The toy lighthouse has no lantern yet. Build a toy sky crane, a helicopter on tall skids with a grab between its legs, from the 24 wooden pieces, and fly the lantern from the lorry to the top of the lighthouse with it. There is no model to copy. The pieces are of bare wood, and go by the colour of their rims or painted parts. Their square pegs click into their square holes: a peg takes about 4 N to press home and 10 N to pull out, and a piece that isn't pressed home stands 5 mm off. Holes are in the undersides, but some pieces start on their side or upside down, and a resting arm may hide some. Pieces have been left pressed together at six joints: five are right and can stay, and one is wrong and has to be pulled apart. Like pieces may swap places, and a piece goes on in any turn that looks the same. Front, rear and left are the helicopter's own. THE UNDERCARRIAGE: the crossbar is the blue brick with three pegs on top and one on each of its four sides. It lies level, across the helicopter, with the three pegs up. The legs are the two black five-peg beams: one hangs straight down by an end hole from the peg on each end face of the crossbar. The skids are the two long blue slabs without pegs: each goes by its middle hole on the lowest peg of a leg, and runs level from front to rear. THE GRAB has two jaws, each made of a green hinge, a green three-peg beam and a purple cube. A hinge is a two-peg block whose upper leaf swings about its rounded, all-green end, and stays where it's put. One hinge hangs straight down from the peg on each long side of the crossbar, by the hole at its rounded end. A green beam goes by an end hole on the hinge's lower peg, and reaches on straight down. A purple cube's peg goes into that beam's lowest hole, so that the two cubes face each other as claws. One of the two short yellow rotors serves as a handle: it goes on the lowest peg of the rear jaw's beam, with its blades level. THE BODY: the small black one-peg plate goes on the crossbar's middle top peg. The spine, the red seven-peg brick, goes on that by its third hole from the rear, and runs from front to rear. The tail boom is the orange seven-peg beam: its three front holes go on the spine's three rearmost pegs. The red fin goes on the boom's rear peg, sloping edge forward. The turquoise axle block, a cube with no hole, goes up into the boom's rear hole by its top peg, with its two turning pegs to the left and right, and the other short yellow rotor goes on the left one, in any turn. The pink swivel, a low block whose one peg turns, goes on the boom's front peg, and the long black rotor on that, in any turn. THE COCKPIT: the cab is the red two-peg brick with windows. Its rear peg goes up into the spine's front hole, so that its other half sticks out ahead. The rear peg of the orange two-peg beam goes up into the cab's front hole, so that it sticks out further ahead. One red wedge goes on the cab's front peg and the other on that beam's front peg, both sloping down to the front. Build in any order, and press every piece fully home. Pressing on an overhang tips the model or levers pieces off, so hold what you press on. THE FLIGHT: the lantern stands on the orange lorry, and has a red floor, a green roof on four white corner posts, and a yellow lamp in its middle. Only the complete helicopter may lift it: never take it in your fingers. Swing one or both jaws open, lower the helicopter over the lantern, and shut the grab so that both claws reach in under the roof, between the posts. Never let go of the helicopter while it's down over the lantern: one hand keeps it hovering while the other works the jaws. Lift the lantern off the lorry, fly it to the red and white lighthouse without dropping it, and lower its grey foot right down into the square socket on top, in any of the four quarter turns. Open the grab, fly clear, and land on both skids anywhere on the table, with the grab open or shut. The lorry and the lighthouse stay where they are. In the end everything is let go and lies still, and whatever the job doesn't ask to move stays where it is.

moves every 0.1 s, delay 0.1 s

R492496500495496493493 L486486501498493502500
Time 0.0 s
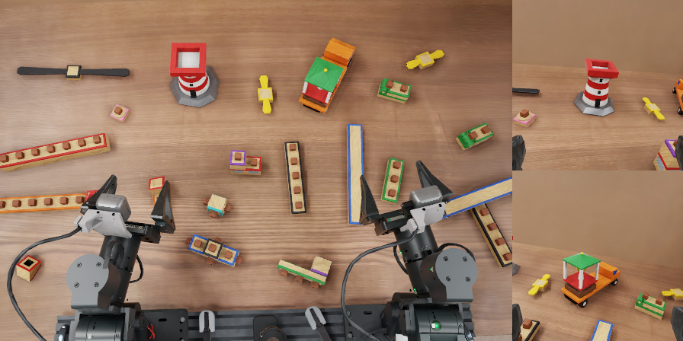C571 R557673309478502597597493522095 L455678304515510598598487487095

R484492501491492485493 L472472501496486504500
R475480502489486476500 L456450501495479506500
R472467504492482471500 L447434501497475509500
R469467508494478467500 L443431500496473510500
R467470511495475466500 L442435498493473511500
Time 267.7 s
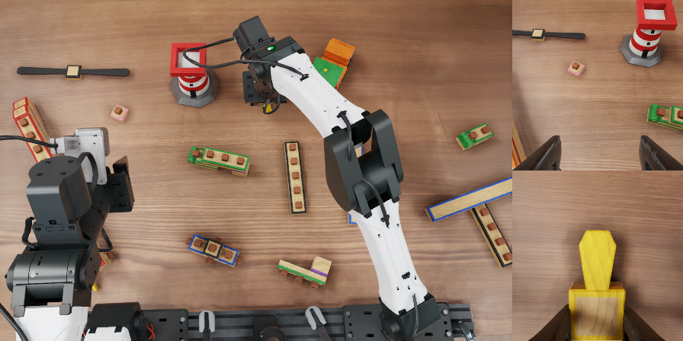C571 R506720368500597524600499508030 L445666310494565576600503505049

R499499499500500500470
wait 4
R498490498
R496482497
R491471491
R485461486501503501490
R475453473503506502490
R466445464506509504490
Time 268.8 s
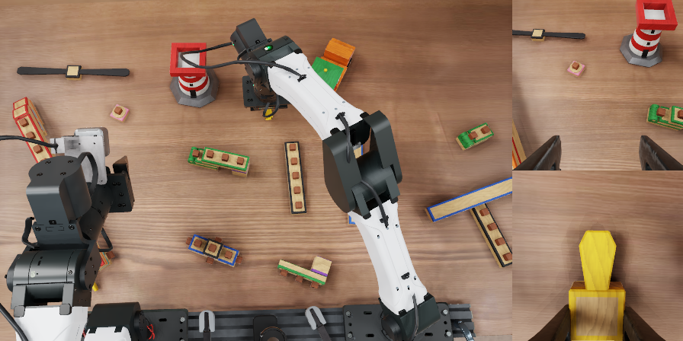C571 R506719362503598517600495507030 L445666310494565576600503505049

R466441453507512504490
R471444446507514504490
R480452444506517503490
R486458443505518503490
R492468451506517502490
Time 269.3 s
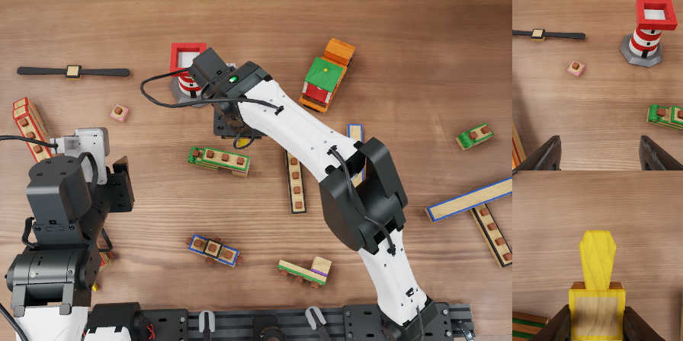C571 R494706339504598518600496497030 L445666310494565576600503505049

R495475460507515503490
R499487476506512502490
R500496490506509503490
R499494500506506503490
R500489502505504502490
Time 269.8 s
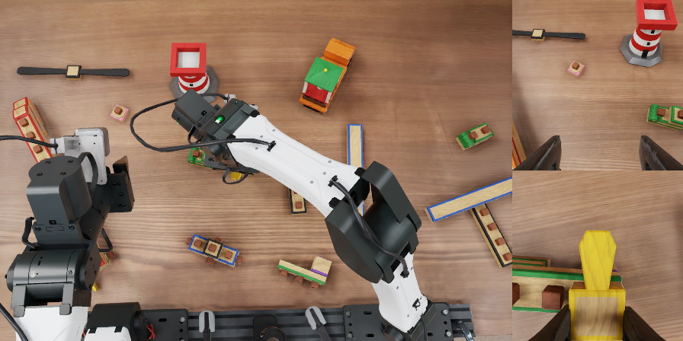C571 R493706325507598519599496484030 L445666310494565576600503505049

R500489501504502501490
R499489501504502502490
R499489501504501501490
R499489502503501501490
R499488502503501501490
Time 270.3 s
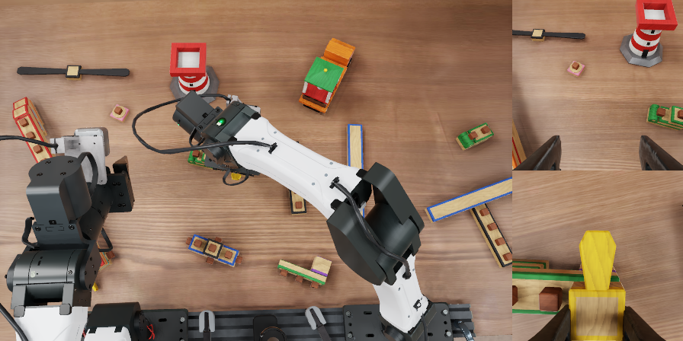C571 R493706325507598520598497481030 L445666310494565576600503505049

R499489503503500502490
R498489502503500502490
R498492501
R499497501
hold
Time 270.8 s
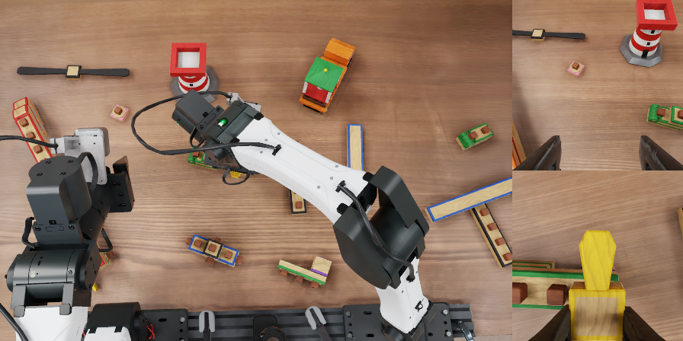C571 R493703325506597523598499481030 L445666310494565576600503505049

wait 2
R500504499500502500490
R500507497500504501490
R501509497500504500490
R502508496
R501506498
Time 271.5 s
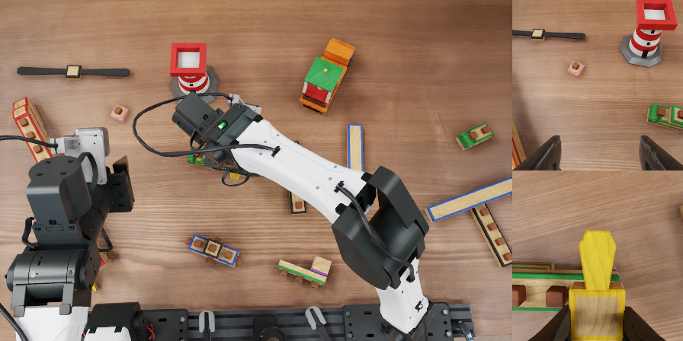C571 R493704325506597523598500478030 L445666310494565576600503505049

R501505499
R501504499
R501505498
R501506498
R501507498
R501506499
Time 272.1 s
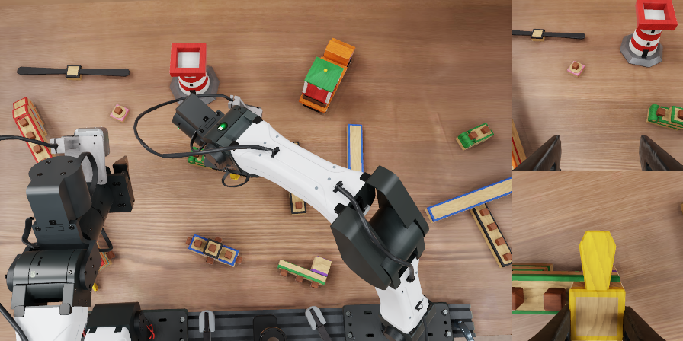C571 R493705325506597524597500477030 L445666310494565576600503505049

R500505499
R501504499
R501504499
R501504499
R501504499
R501504499
R500503499
R500503499
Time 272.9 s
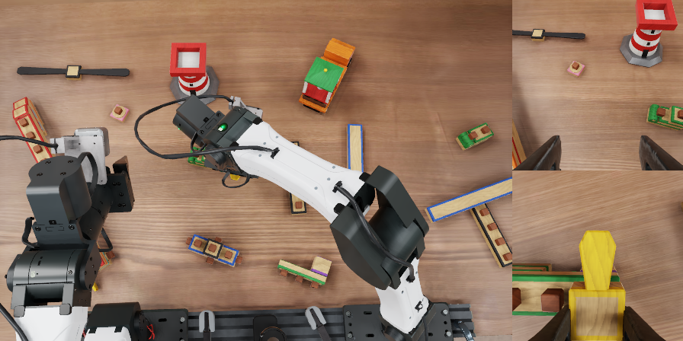C571 R493706325506597523597500477030 L445666310494565576600503505049

R500503499
R500503499
R500502500
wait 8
R500502500
hold
hold
hold
hold
hold
R501512497497500499490
R503524493495500498490
R506535486491500497490
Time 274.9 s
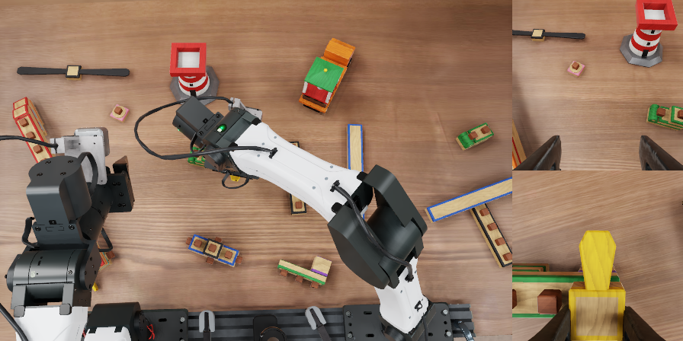C571 R493707325507597523597499477031 L445666310494565576600503505049

R510544478486500495490
R510540479487500495490
R510539479487500495490
R510539479487500495490
R510539479487500495490
R506525488492500497490
R502510496497500499490
R501503499499500500490
R499496501501500501490
R499497501
R499497501
R499497501
R500497501
R499497501
R500497501
R499497501
R500497501
R500497501
R500497501
R500497500
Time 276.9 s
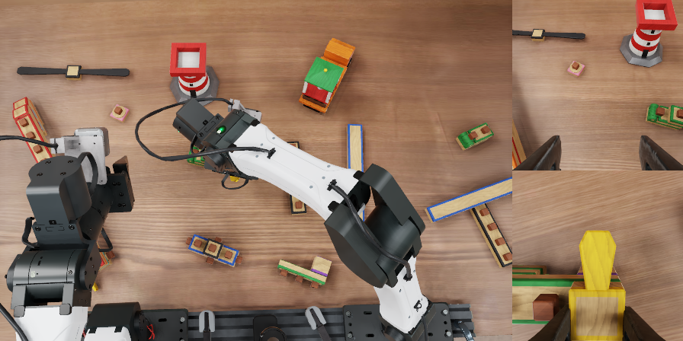C571 R493708325506597523597499477030 L445666310494565576600503505049

R501497500
R501497500
R501498500
R500497500
R501498500
R501498500
R500498500
R500498500
R500498500
R500498500
R500498500
R500498500
R500498500
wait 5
R501500500500500500514
R501500500500500500507
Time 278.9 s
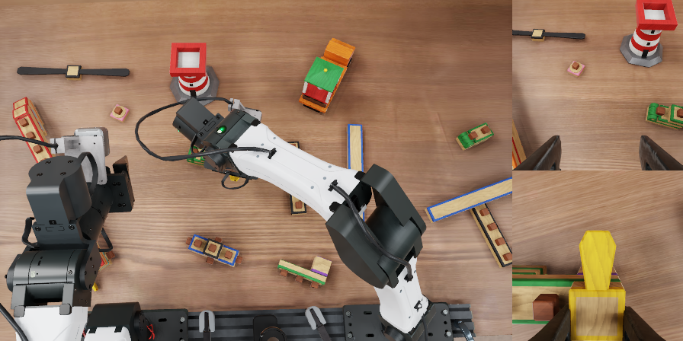C571 R492708325506597524597500477031 L445666310494565576600503505049

R500500500500500500505
R500502499
R501503499
R501503499
R501503499
R499494498 L501500500500500500512
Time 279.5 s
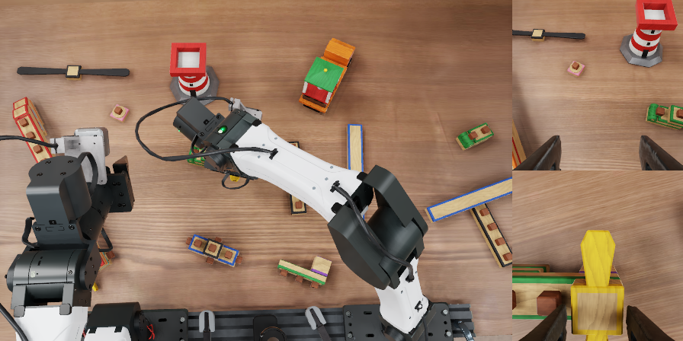C571 R493707325505597524597500477037 L445666310494565576600503505049

R498485496 L501500500500500500512
R497472494 L500500500500500500506
R493459496502500502500
R499451506504502505500 L517501506494505497500
R509450514506504507500 L534502511489509493500
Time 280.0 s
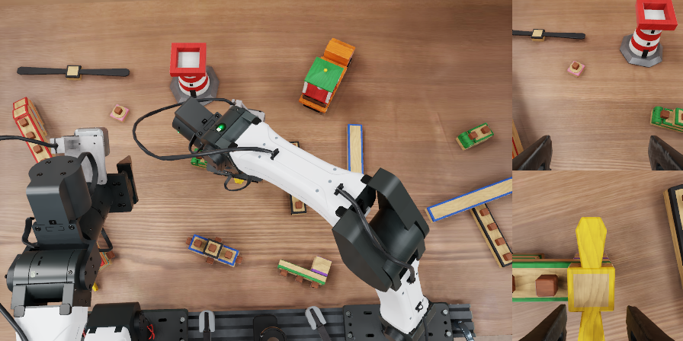C571 R495702322510597520597495478037 L446666310495565576600503504061

R529457524506505508500 L552502515483512490500
R546463533506506507500 L561499516481512489500
R560470532505506505500 L569500512479511489500
R563478526504505504500 L572503508478510490500
R564482519504503504500 L573505502479508492500
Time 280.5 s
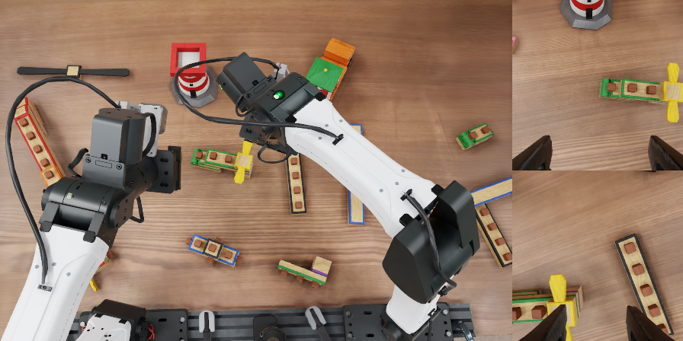C571 R512686332505596528594505467037 L468672315513585551599494485061

R565483516505502504500 L573507498478507494500
R567482510506502503500 L571512491478506497500
R567483506507502502500 L571514487479505498500
R567485499507502501500 L568517480480504501500
R567486495507502500500 L566518476480503503500
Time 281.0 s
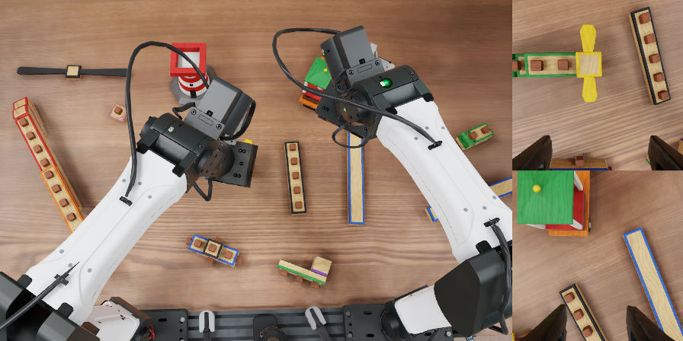C571 R544677339505593537589512456037 L498679312519596519596486474061

R566488489507502498500 L562521470481503505500
R566489486508502497500 L560523467482503506500
R564491479508503496500 L555525461483502508500
R563491475508503495500 L553526458484502510500
R560493469507503493500 L546527454485501511500
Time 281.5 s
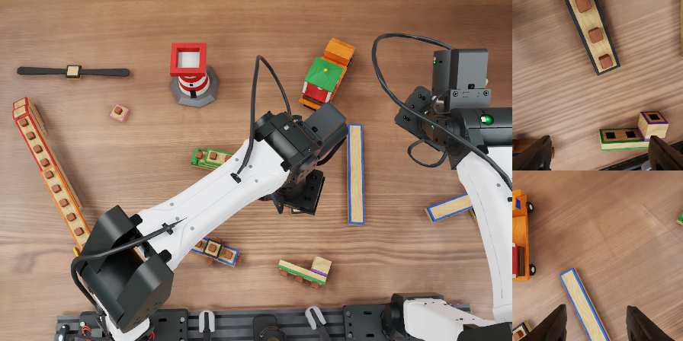C571 R576671333514587548583516447037 L523691298508599492594490467061

R558494466507503491500 L542528453487501512500
R554497461506503489500 L534526455489500512500
R551499457506504488500 L529524458491500511500
R545501453504504486500 L518515474494498507500
R541502452503505485500 L510506488497497503500
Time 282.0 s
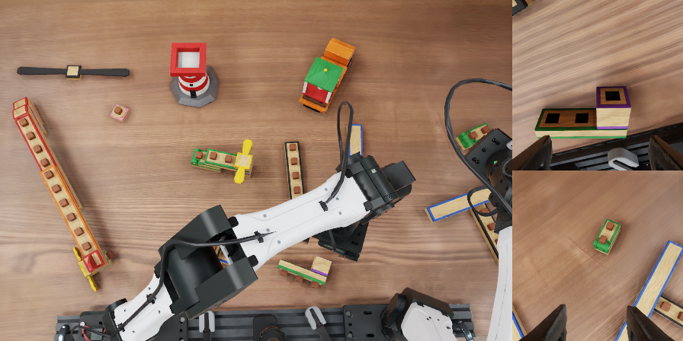C571 R603668315535577554576511436037 L538703279489597477592501461061

R533503456501504485500 L505499497498497501500
R527505459500503486500 L503498501499497500500
R514505478498499491500 L502499501
R504505494498496496500
R499503505499494500500
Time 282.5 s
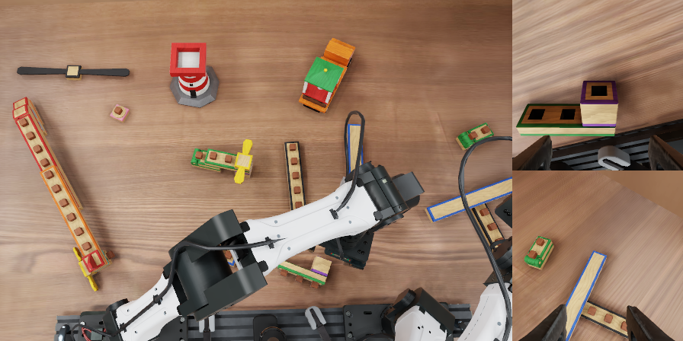C571 R617668296556566551568499427037 L539704277488596476592501462061

R500505505499496502500
R500504506499497502500
R500504506500497502500
R500502505
R499501503
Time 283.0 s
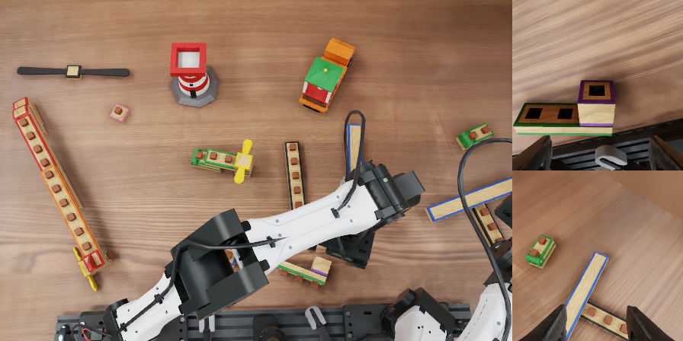C571 R617668297554566552570499429037 L540704277489596475593501463061

R500501502
hold
R501500500
hold
hold
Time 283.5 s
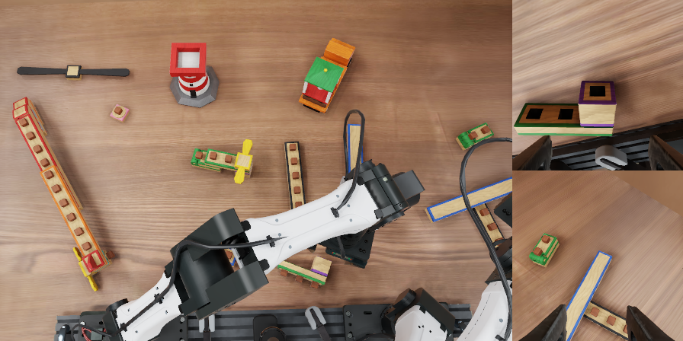C571 R616669297553566553571500430037 L540704277489596475593501463061

hold
L498510498500502501500
L496521496499503501500
L495528494499503502500
L491532490499503503500
L492528490499502503500
L492524489499502502500
L494520490
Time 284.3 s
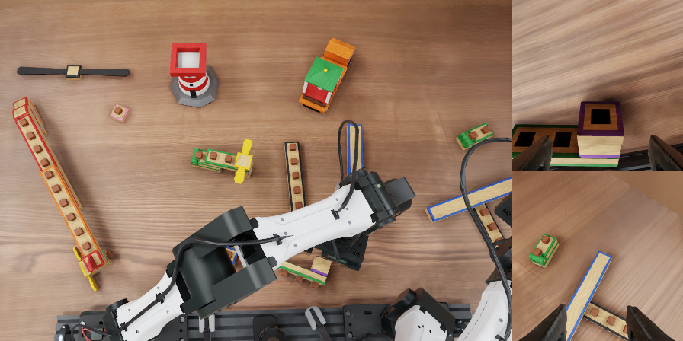C571 R616669297553566553571500430037 L539712277488596474593501463061

L493518490499502502500
L495513491
L495511491
L496510492
L496509492
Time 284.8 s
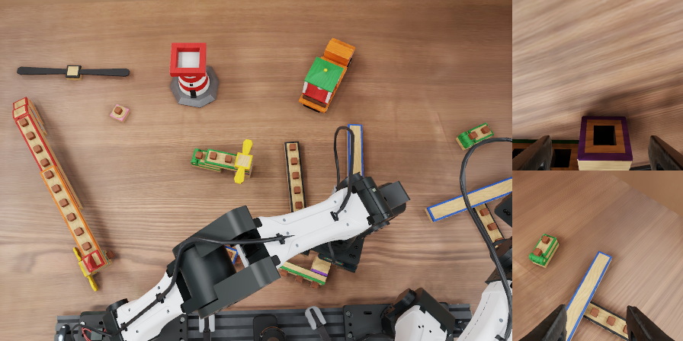C571 R616669297553566553571500430037 L538716276488596474593501463061

L496508492
L496507492
L496507492
L497505493
L499503496500501501460
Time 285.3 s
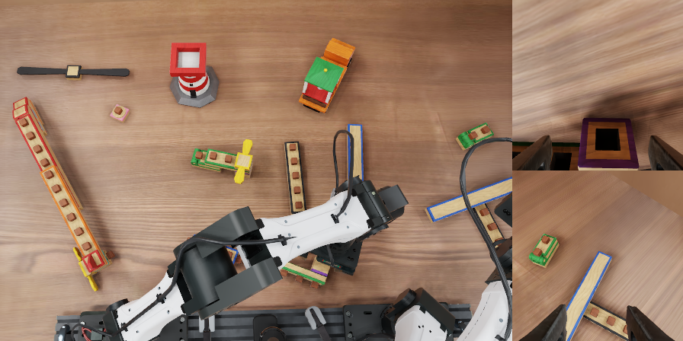C571 R616669297553566553571500430037 L537717275487596474593502462061

L499501498500500500460
L500500500500500500461
L499500500500500500470
L499500500500500500470
L499500500500500500470
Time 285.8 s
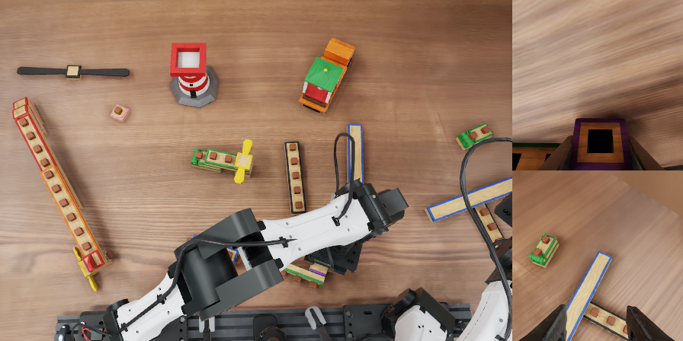C571 R616669297553566553571500430037 L537718274487596474592502462031

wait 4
R489499515502494503524 L499491502
R478498531505487507524 L499481504500498500490
R463497546507480512511 L500472511500492498490
R453493554509477515500 L503464519500487494490
R443487555511475517500 L506459536500476489490
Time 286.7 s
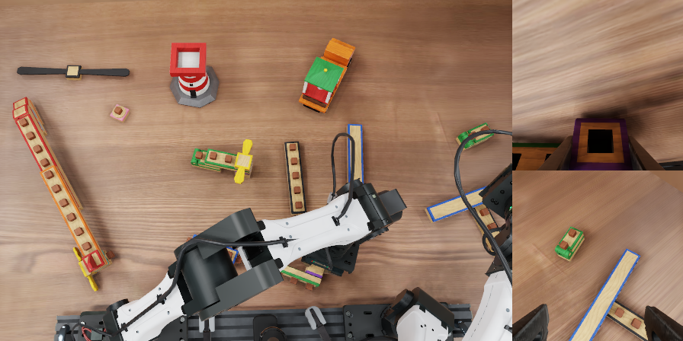C571 R609672306539570560580506441060 L535717274484594472593505464031

R438484553511475519500 L505455549500467485490
R432484547509474521500 L502452557499460483490
R428485543507474522500 L500453558498458483490
R423485536505474523500 L494454555497458483490
R421485530503474523500 L490456553495458484490
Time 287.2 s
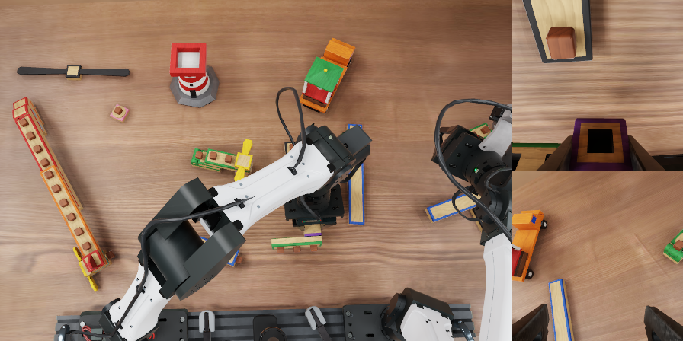C571 R584671325498570572591531473060 L532707295510594468599492508031

R419485522501475523500 L483454551494458483490
R417484517500475523500 L478454551494458483490
R416484510498475523500 L472452550493458482490
R416484504496474522500 L469449550493459482490
R417485496493474521500 L464447548493460480490
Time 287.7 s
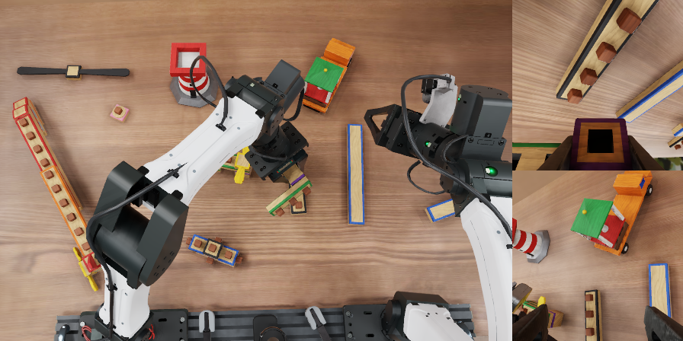C571 R551670332456565561584554503060 L520695319543588478577477560031

R417485491492474521500 L461446546493460479490
R419484484491475520500 L457446540493462479490
R422485479490475519500 L455445536493464479490
R431485476489477517500 L458448528495469480490
R439485476489479515500 L461451523496473481490
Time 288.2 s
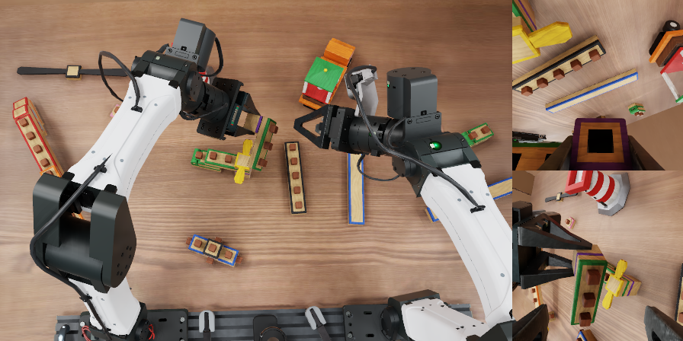C571 R520668326425558533565573520060 L499682339567574502529471591031

R461486483493487511500 L477462511497484486490
R478486491497493507500 L491471503499492491490
R490487497499497504500 L500478499501498494490
R492489498500497503500 L501480498502499495490
R493489498500497503500 L500480499503499496490
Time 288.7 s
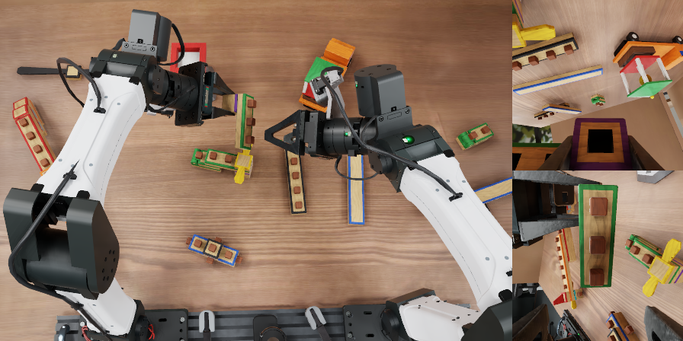C571 R509667321417553518556580521060 L491676343573567512509474596031

R493490498500497502500 L500481499503499497490
R495493499 L499483500503499497490
R497497499 L498488501502500498490
L498493501
L499496502
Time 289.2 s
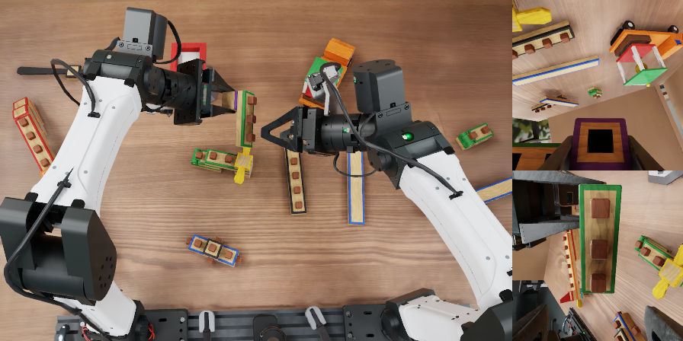C571 R508664321415551517553581523060 L491672342575564513507472596031

L500497502
L500497502
L500498502
hold
hold
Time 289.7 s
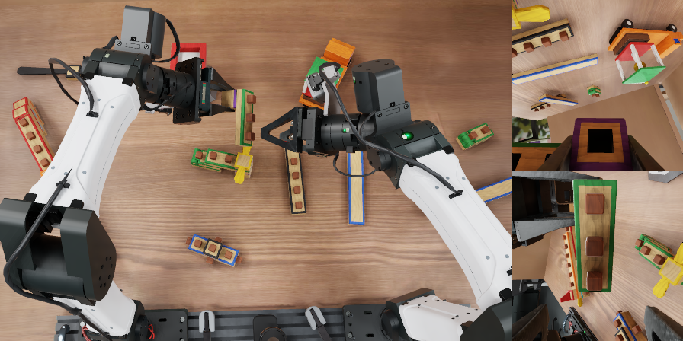C571 R508664321415551516553581523060 L491671343575564514507472596031

hold
hold
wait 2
R491504500
R481508501
R478512503
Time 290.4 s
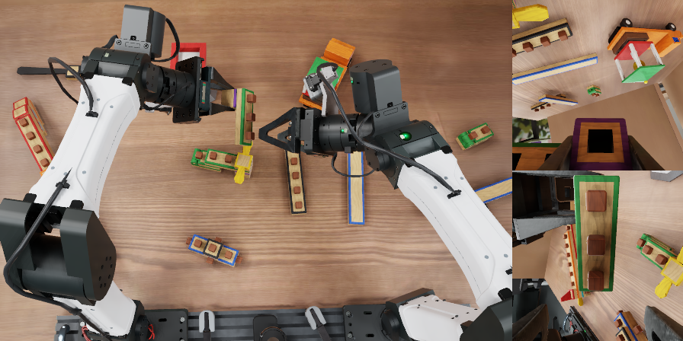C571 R506664321415550515553582524060 L491670343575564514507471595031

R482518505498503499500
R487520506497504498500
R490522504496504498500
R493522502495504497500
R495521501496503497500
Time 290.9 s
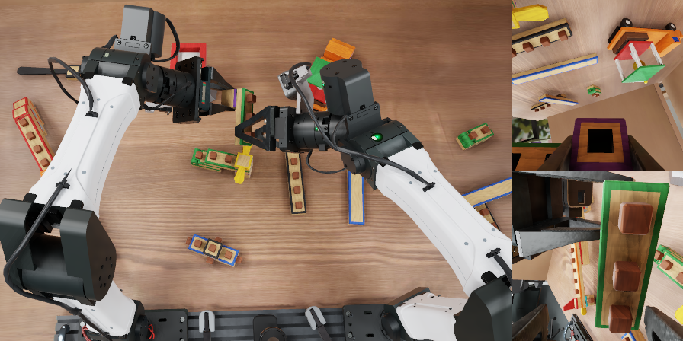C571 R497666322414548515551582527060 L491670343575564514507471595031

R498519501496503498500
R500517501497503498500
R502515500497503498500
R502515499497503498500
R503515499498503498500
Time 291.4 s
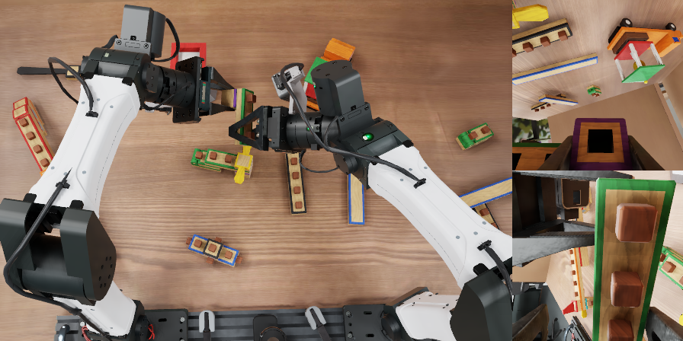C571 R494667323414549515551582526060 L491670343575564514507471595031

R503515499497502497500
R504516498497502497500
R504515498497502497500
R504513498498502498460
R502508499499501499460
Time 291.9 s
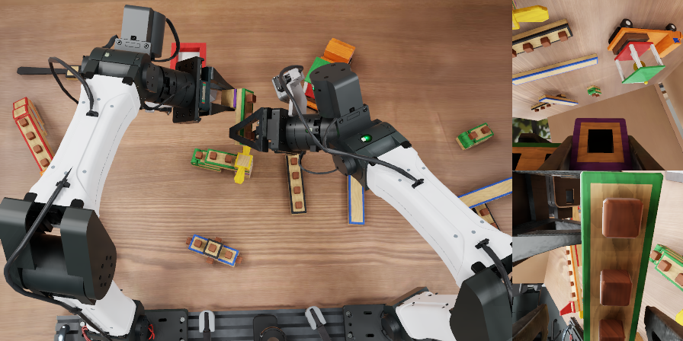C571 R495670323415550516552582524050 L491671343575564514507471595031

R501503500500501500461
R500500499500500500470
R500500500500500500470
R500500500500500500470
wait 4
L501500500500499500520
L501500500500499500520
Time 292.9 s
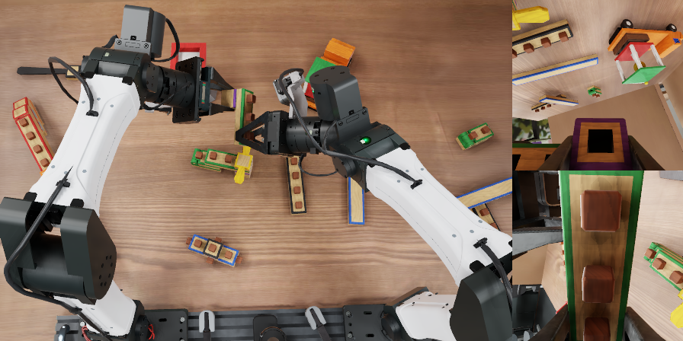C571 R495671323415551516553581523031 L491671343575564513508471595032

L500500500500499500516
hold
hold
hold
R511496516499505497490 L492495497
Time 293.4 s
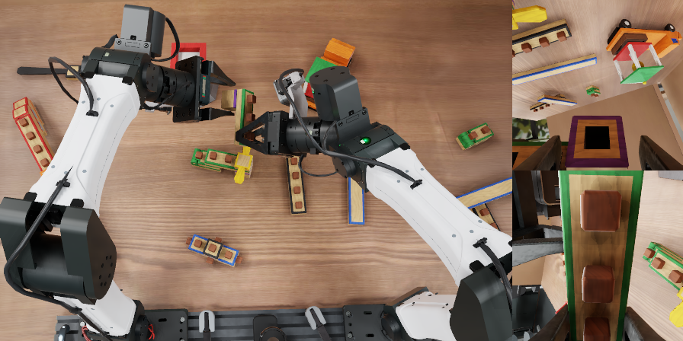C571 R495671323416551516554581523031 L491671343576564514507471595049

R523494532497511494490 L485489495500501501500
R536488550497517492490 L477480495
R545479563499521490490 L473470499505502500500
R553483563499522489490 L485473507512508501500
R558490561498522488490 L497480511517513503500
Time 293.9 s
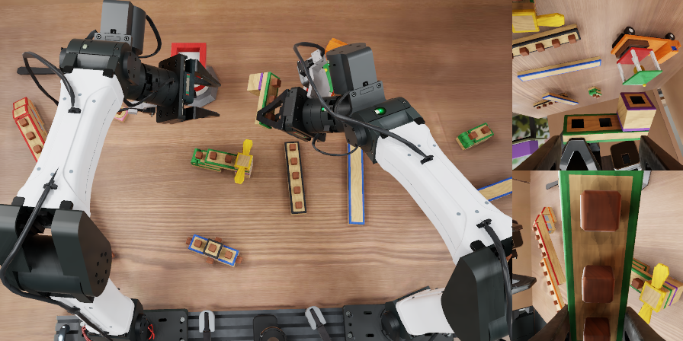C571 R507672335425563523565576503031 L484667341574566513506475597049

R565500555497522487490 L519496520523520506500
R568504552496522486490 L534511527526525508500
R572505545495521486490 L549522532530529511500
R574504541495521486490 L555525532533530512500
R578505534495520486490 L559523530535529512500
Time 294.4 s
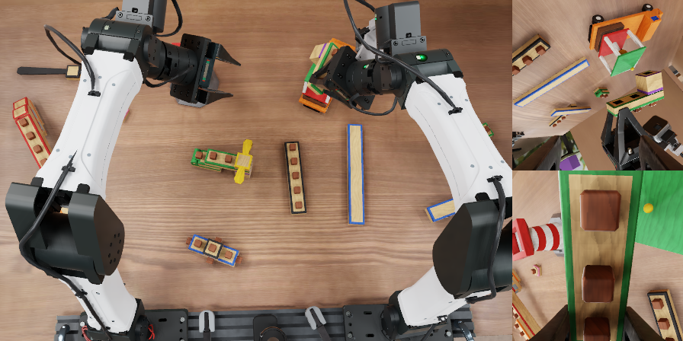C571 R532677354447578533573562471031 L495665351573567515531448579049

R580505530494519486490 L560522528536528512500
R582506523492519486490 L564522524536527512500
R583507518492518487490 L567522520536527512500
R583507510491518487490 L569523515536526511500
R584507505491517487490 L571522512536525510500
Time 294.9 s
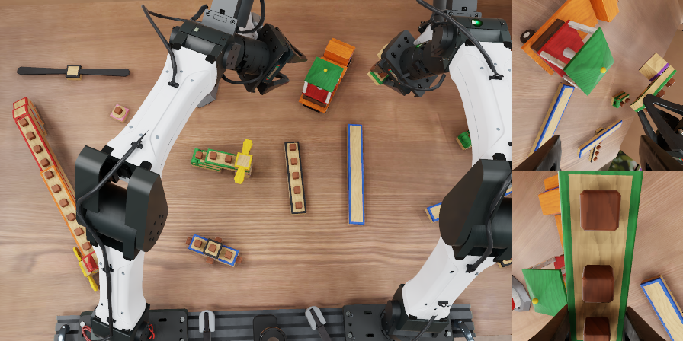C571 R564683362468590529570543442031 L524672360572567519560426532049

R584507499490517487490 L571521506536524509500
R584507494489516487490 L571520503536523508500
R583510486488516488490 L571520496535522508500
R582512482488515488490 L571519493535520507500
R578517476487514489490 L571519487535519506500
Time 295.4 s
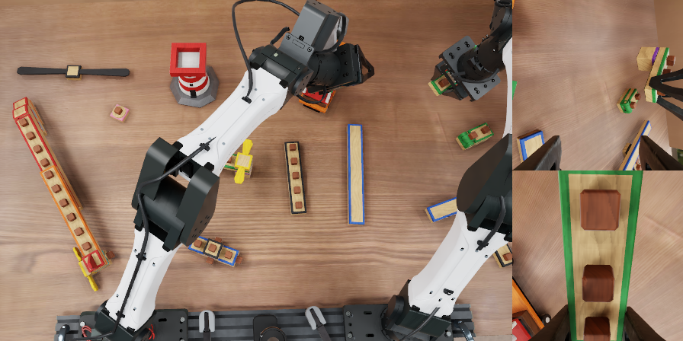C571 R595690359486598516557521421031 L556679359575561525566428478049

R575521473486513490490 L570518483535518505500
R564525473487511491490 L568518477534517505500
R555528475489509492490 L566518474534516504500
R538526482493506494490 L562523472533514503500
R524527488495503496490 L558529470531513503500
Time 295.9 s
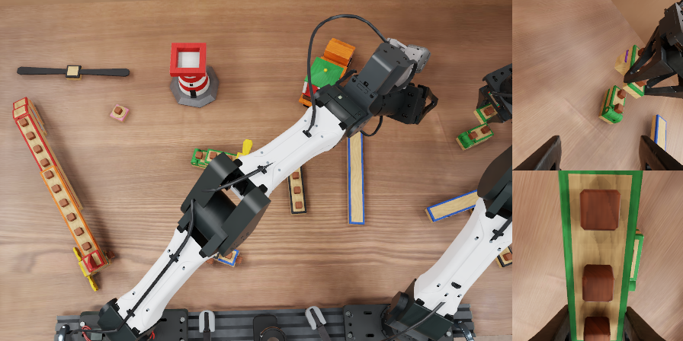C571 R620701349496600500543502410031 L587684347582549529554447435049

R513521491496501498490 L548543471528510503500
R508514493496500499490 L541552472525508502500
R508507495 L530557475521506503500
R508504496 L522563476517505505500
R508504496 L510551485511502507500
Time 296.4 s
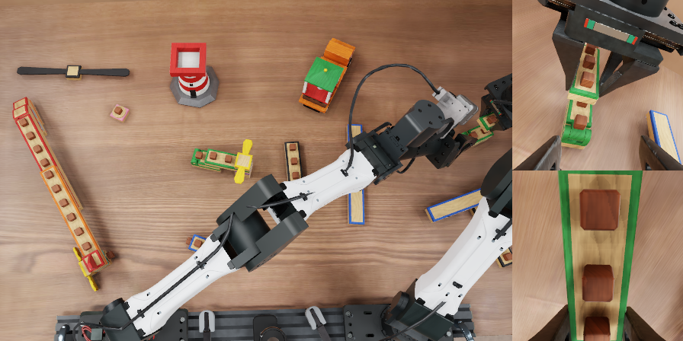C571 R623706347497600498542499409031 L607696333589534530541470414049

R508504496 L501538493506500507500
R507504497 L498523499504499505500
R505502498 L498516501504499504500
R502500500 L498517501503499504500
L498517500502500504500
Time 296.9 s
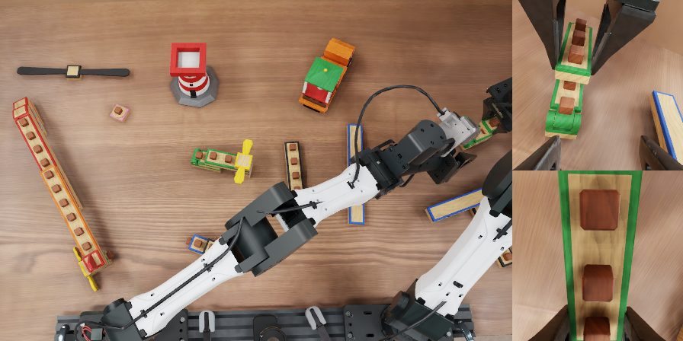C571 R625707346498600496542497409031 L609703329589535530539476411049

L498516500501500503500
L498515499
L498511499
L499505499
hold
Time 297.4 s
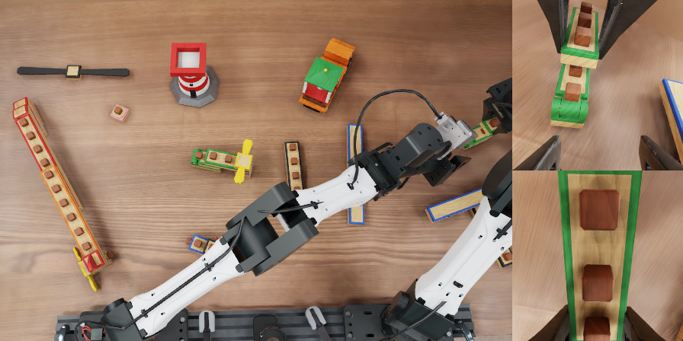C571 R625707346498600496542497409031 L609708329587537531540479411049

L501498500
L500498500
hold
R501502502502500500490
R502505502
R500507500
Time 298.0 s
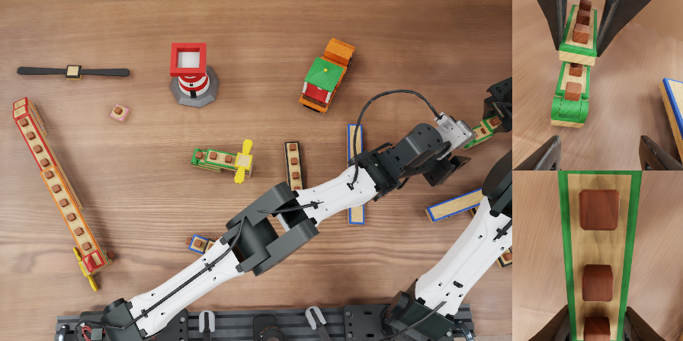C571 R626707347499600498542498409031 L609708329588537531540479411049

R498509496
R497509494
R497508494
R497507494 L501498500
R497507494 L501498500
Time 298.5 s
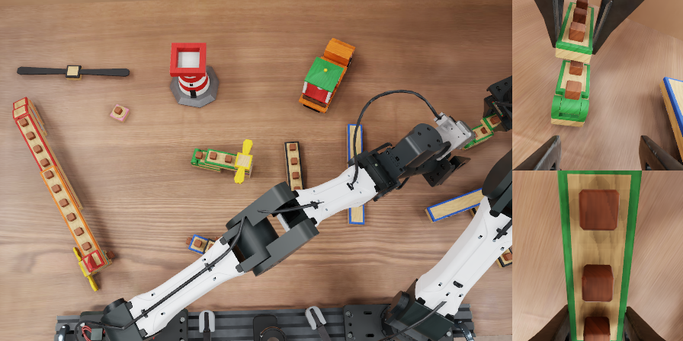C571 R626708348500600499542499409031 L609708329587537531540479411049

R497508494 L501498501
R497509494 L500498501
R498506496 L501498500
R498504497 L501498500
R498504497
R498504497 L500498501
R498504497 L500498501
R498503498
